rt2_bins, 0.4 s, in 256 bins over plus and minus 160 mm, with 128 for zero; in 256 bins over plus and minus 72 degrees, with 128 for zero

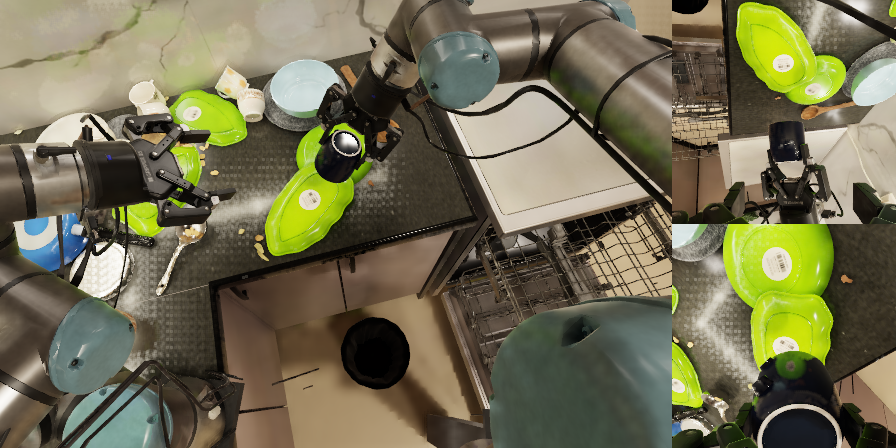R 469 58 208, -24 45 -86, -43 -85 -32, 73. L 349 208 337, 53 -61 -59, 83 50 23, 88. Camera 77 -10 771, 41 10 -91, 11 -99 -6

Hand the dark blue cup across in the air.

0 90 169 179 141 144 117 161 128 128 128 128 128 128 0
